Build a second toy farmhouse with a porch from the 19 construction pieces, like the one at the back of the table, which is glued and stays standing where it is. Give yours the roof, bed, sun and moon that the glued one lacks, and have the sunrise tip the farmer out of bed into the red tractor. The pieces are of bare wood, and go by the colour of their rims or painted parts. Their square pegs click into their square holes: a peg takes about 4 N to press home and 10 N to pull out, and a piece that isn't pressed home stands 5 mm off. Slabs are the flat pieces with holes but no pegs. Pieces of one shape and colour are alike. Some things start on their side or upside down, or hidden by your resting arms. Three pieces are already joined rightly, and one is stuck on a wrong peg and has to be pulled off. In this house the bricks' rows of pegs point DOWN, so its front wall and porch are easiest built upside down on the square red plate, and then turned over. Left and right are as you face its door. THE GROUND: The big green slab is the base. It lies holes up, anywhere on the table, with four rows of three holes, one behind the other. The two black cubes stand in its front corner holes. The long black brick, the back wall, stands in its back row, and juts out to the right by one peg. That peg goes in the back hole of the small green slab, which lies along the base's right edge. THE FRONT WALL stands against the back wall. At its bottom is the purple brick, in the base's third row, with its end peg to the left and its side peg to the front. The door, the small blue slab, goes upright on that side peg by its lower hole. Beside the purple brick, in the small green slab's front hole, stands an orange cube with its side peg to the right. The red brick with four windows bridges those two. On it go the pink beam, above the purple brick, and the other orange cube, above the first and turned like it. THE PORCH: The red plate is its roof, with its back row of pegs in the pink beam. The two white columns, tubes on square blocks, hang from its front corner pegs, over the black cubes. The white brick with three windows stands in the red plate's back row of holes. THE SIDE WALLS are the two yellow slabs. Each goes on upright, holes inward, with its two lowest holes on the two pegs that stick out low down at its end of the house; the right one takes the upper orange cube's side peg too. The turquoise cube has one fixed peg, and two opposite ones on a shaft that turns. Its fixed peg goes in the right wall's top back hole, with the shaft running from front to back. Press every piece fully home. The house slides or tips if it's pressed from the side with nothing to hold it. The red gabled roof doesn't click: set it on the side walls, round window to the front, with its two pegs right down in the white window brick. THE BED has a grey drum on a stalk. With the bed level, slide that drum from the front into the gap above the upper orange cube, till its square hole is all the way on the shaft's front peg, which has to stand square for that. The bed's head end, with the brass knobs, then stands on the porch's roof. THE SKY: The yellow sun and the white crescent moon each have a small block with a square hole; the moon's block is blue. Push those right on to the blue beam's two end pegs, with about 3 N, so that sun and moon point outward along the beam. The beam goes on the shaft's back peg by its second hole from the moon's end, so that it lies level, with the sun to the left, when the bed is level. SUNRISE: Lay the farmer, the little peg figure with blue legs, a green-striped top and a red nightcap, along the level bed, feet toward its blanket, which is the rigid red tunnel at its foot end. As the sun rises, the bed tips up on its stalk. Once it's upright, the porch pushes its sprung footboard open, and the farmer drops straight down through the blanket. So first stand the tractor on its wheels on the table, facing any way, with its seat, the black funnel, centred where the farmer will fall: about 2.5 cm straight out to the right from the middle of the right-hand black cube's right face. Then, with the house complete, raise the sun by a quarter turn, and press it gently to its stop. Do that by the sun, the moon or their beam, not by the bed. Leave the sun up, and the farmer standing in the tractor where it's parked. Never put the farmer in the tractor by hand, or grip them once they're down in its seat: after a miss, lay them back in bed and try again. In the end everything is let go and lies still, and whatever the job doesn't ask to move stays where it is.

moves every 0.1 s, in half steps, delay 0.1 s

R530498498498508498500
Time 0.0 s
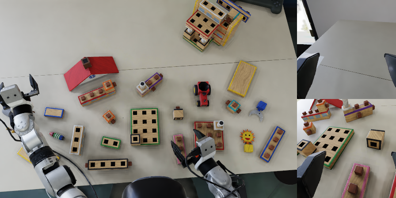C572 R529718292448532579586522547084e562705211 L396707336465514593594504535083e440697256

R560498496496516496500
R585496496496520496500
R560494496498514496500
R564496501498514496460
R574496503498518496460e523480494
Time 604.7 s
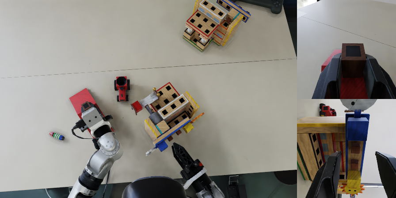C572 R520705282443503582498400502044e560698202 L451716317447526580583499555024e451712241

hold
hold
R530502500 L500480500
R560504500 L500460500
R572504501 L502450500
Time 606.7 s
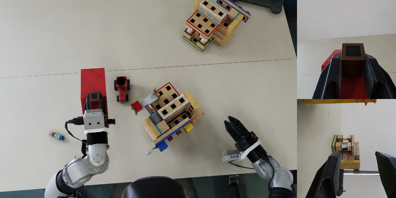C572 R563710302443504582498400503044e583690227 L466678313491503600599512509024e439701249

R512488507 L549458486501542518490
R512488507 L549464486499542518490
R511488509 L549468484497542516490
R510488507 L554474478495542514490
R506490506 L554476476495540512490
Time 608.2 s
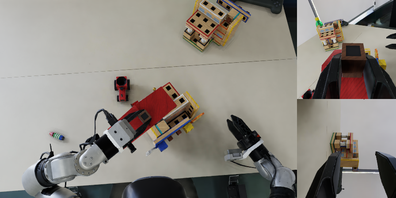C572 R565709303444503583497400502044e583690228 L502669295576519562560515422024e433682257

L515510509484504493490
L515510513484502495490
L513508513486502495490
L511508513488500495490
L509508511488500495490
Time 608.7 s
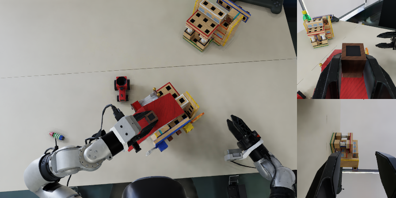C572 R564709303444503583497400501044e583690228 L506671295579523557557508418024e434681259

L509506511488500497490e504494506
L507504511490500497490e502490506
L503502510492500497490
L499498508496498496490
L497494510
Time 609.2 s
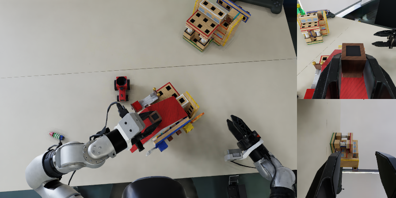C572 R564709303444503583497400502044e583690228 L508673296580526554556502417024e434681260

L495492508
L495496508
L495496508
L495494508
L497494508
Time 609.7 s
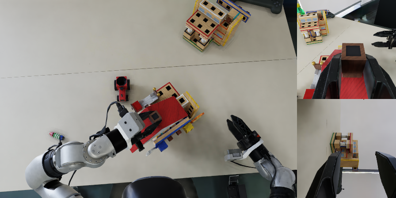C572 R564709303444503583497400502044e583690228 L508673296580525555556501417024e434681260

L498496504
hold
hold
hold
hold
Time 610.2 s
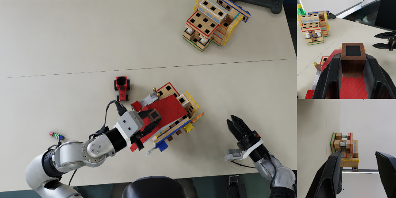C572 R564709303444503583497400502044e583690228 L508673297580525555557501418024e435681261

L519506513
L538510527498500502490
L551516538
L547520540498496506490
L530520528498496506490
L526516522
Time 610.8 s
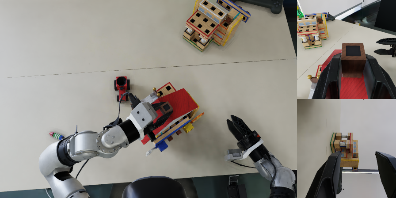C572 R564709303444503583497400502044e583690228 L517674303579525555557500418024e442682268

L523512520
L527508518
L521506516
L517502511
L512506505
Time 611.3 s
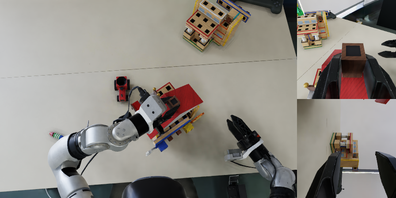C572 R564709303444503583497400502044e583690228 L521676307578527556558500419024e447683271

L506508500
L504510496
L504512496
L504510496
L504506496
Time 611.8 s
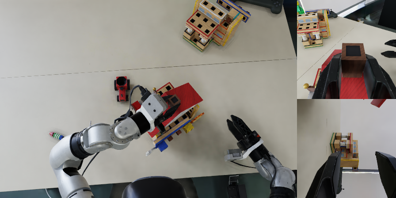C572 R564709303444503583497400502044e583690228 L521678308578527557559500419024e447684271

L504506494
L504506494
L505504492
L507500492
L507498490
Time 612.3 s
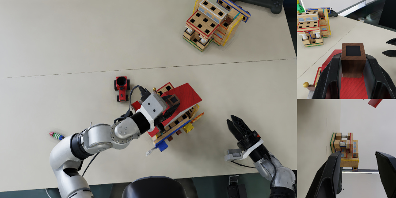C572 R564709303444503583497400502044e583690228 L521679309577527557560500420024e447685271

L507498492
L505498492
L505498492
L502498494
hold
hold
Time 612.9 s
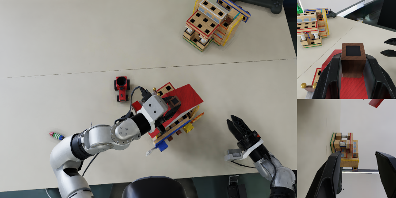C572 R564709303444503583497400502044e583690228 L521679308578527556558500419024e447685271

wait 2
L502502496
L503502492
L502502494
L502504496
L500504498
L500504498
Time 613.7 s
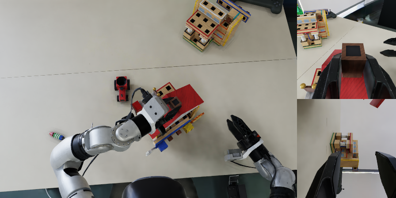C572 R564709303444503583497400501044e583690228 L522679307578526557558501419024e447685271

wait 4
L500502500498502500490
L500502500
L498508500
L498512502
L498514502
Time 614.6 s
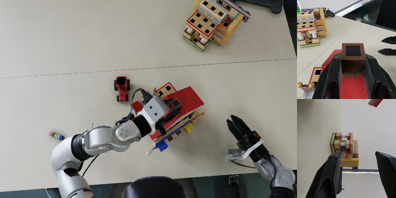C572 R564709303444503583497400501044e583690228 L522681306579527555558499418024e447686270

L500514502
L500514500
L500514500
L502508500
L502506500
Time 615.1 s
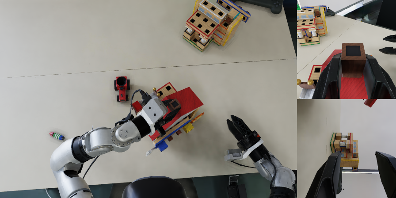C572 R564709303444503583497400501044e583690228 L522682307579526556558499418024e447687269

L500506500
L500506500
L500506500
L500506500
L500506500
L500506500
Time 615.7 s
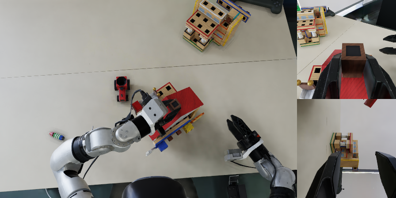C572 R564709303444503583497400501044e583690228 L522682307579526556558500418024e447687269

L500506500
L500506500
L500504500
L500506500
L500506500
L500504500
L500504500498502502514
L500506500498502502514
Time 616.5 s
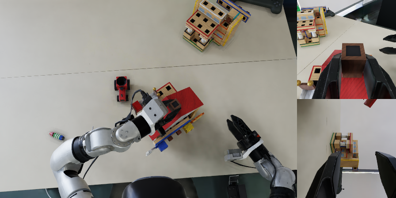C572 R564709303444503583497400501044e583690228 L522683307579527555557500418026e447687269

L500502502498500500510
L498496504
L498496502
L498496500
hold
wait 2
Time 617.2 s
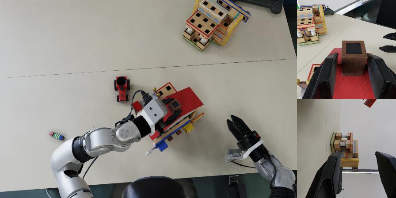C572 R564709303444503583497400501044e583690228 L522683307579527555557500418036e447687269

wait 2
L489496491
L479492484
L476490478
L487492481
L491494483
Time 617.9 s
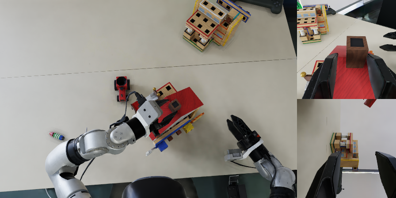C572 R564709303444503583497400501044e583690228 L518682305579527556558499419036e444687267

L491496485
L487496485
L487496485
L489496485
L489496485
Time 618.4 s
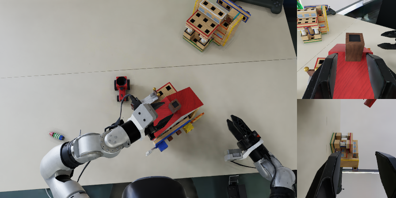C572 R564709303444503583497400501044e583690228 L515681303579527556558499418036e441686265

L493498487
L497500492
L500502496
L500504496
L500504498
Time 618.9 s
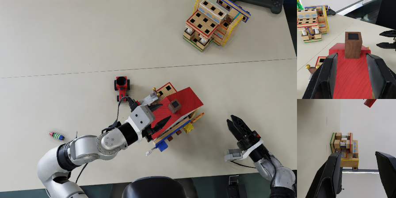C572 R564709303444503583497400501044e583690228 L514680302579526555558499418036e439685264

hold
hold
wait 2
L475478516506486494500
L451456533509472489500
L433448543511464485500
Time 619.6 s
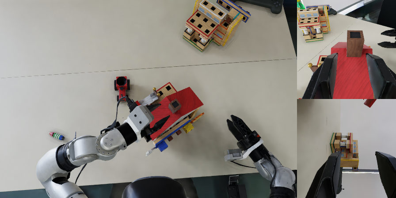C572 R564709303444503583497400501044e583690228 L510678304575524562563501423036e438685263

L433450541509466483500
L448464530507474484500
L446466530505474484500
L438472531505470486500
L444476528503472488500
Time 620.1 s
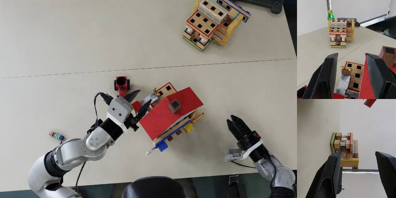C572 R564709303444503583497400501044e583690228 L497671311561514578579497439036e434685258

L438482529503472486500
L430486531501468486500
L436490527501472488500
L432486529501470488500
L424494530499466488500
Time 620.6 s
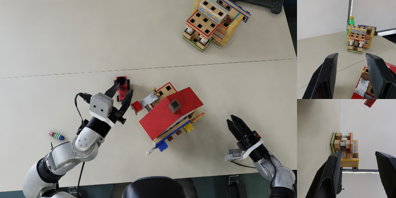C572 R564709303444503583497400501044e583690228 L485669315547510588588490454036e432686253

L432498527499470490500e499514486
L430502523499468490500e501518486
L420508524497464490500
L430508519497470492500
L430510519497470490500
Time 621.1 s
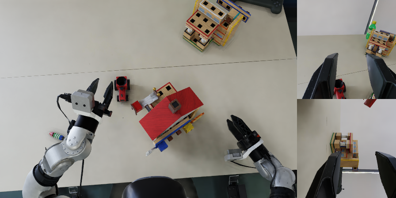C572 R564709303444503583497400501044e583690228 L471671320526510596596483476036e431689249

L423516516495466490500
L435518515495470492500
L433520511495470492500
L427528509493466489500
L437524507493470491500
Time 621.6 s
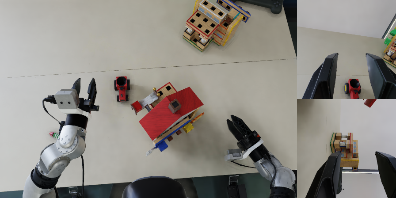C572 R564709303444503583497400501044e583690228 L459675323508514599597477496036e431691246

L438526503493470491500
L432536501489466491500
L444532500490472493500e510520495
L444534498490470493500e512522497
L438544493486468493500
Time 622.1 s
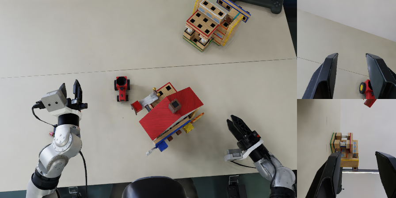C572 R564709303444503583497400501044e583690228 L446682323488522597594471518036e432694244

L448536494488474495500
L451540488488472495500
L447550484484466493500
L459540487488474495500
L463544483486474495500
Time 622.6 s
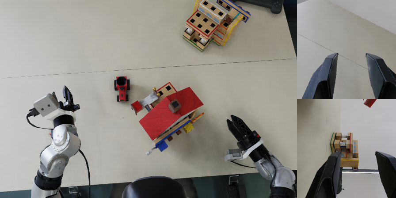C572 R564709303444503583497400501044e583690228 L435692320468533589585469542036e434698242

L460556475480470495500
L458570467477462492500
L461572463474462494500
L469574458474462494500
L475572452472464496500
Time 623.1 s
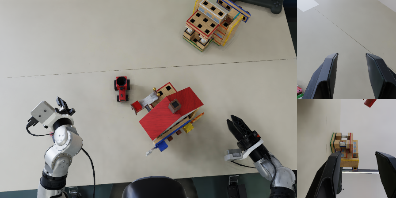C572 R564709303444503583497400501044e583690228 L428704314452547574572473564036e437701241

L486570447472466494500
L492568445470466496500
L500562446472468496500
L506554450474472498500
L507542456478478498500e642568529
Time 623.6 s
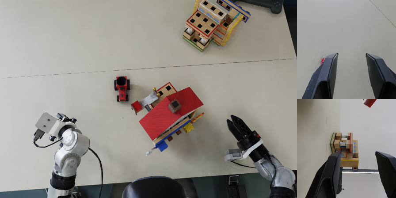C572 R564709303444503583497400501044e583690228 L427719303439564547550484585036e445707241

L497524466482486503500
L474500468487488515500
L498504478489492507500
L513510483492494503500e549506510
L509506485492494503500
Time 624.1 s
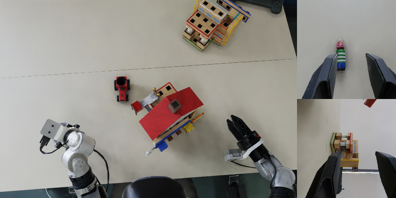C572 R564709303444503583497400501044e583690228 L428725297437570533540494591036e462715244

L507502488494496506500
L511500493496498504500
L513500493496498502500
L513502493496500502500e535500509
L512500497
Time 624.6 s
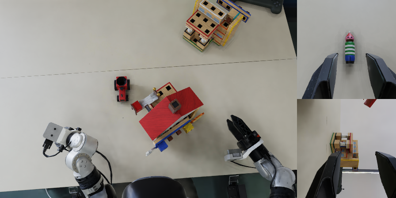C572 R564709303444503583497400501044e583690228 L429727293435571526536498593036e468715245

L508494503
L506490506
L509492509
L511492511
L511492511
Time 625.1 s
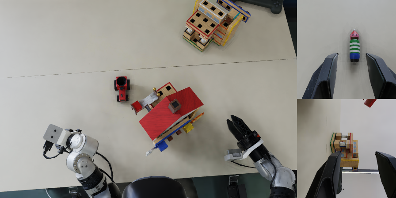C572 R564709303444503583497400501044e583690228 L428728292435571524535500594036e471715245

L509492509
L508496505
L504498504
hold
hold
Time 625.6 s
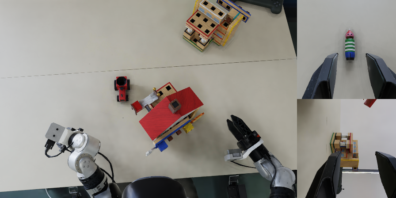C572 R564709303444503583497400501044e583690228 L430727293434571527537499593036e471715246

hold
L494508502498498500500
L488516503
L484524505498496502500
L484526505
L480528505e506500500
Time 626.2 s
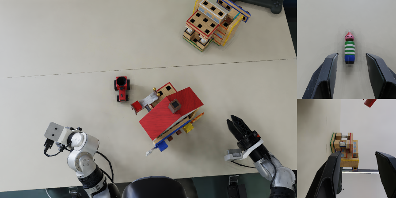C572 R564709303444503583497400501044e583690228 L428729294434570526536499593036e470715245

L480526505e506498504
L478524498
L480518501
L482516501
L484516501
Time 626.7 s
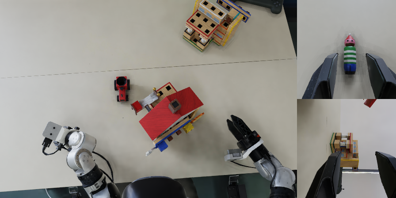C572 R564709303444503583497400501044e583690228 L425734295434570526536500593036e470715245

L488512499
L488512497
L486512499
L488510497
L492508495
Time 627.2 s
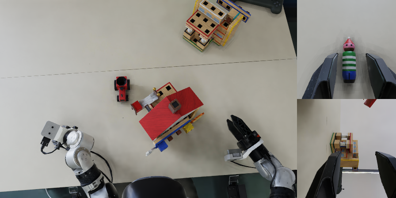C572 R564709303444503583497400501044e583690228 L423736296434570526536499593036e468715245

L494504496
L494504496
L494504496498498500469
L494504496500498500469
L496502496500498500482
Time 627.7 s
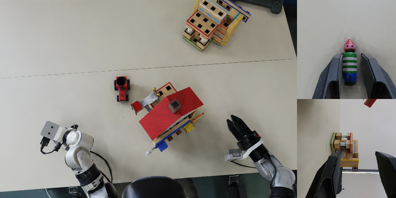C572 R564709303444503583497400501044e583690228 L422736296433570526535500594015e468715246

L498502496500500500491e508500503
L498502496498500500491
L500502496498500500491
hold
hold
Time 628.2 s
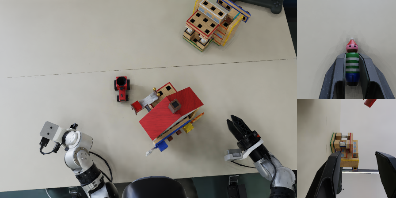C572 R564709303444503583497400501044e583690228 L422736296433570526536499593015e469715246

hold
hold
L502476500
L502450500
L526426532
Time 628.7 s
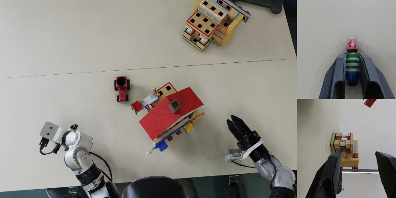C572 R564709303444503583497400501044e583690228 L422733295433571523534502594015e470713249

L551416564
L564424581508508499490e543456575
L562434581508516503490e540458561
L545448575512522505490
L526450576516528507490
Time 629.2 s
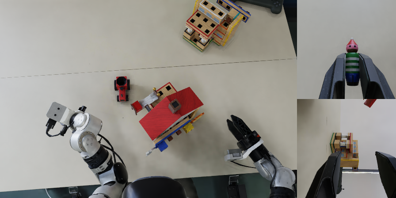C572 R564709303444503583497400501044e583690228 L433718310435569532540496591015e475707261

L521458570516528505490
L530450576520534505490
L540442587524540504490
L549432594526544506490e490472529
L555430592526546506490e490470529
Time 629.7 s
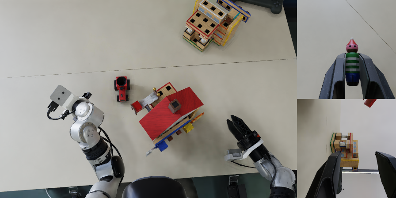C572 R564709303444503583497400501044e583690228 L438709325443562555561487578015e473703266

L558432582523546508490
L559432577521544508490
L569432571521546508490
L575430568521548508490
L578432560521548510490
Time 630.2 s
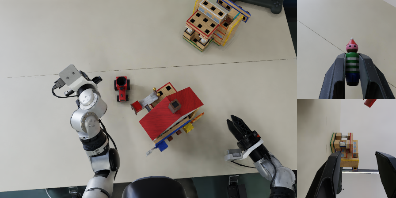C572 R564709303444503583497400501044e583690228 L449697340462550578583481553015e470698271

L578432554519548509490
L581436544517548509490
L583438540515548509490
L588444531513548509490
L584446524513548509490
